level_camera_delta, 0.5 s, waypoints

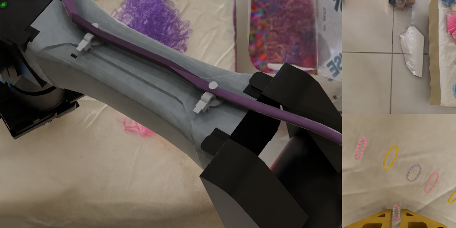R -37 777 207, 2 100 -3, 86 0 51, 3. L -353 483 211, -2 88 48, 100 2 0, 93. Camera 790, 13 96 25, 99 -13 0

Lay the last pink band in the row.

R540451529506530503497 L500500500500500500501
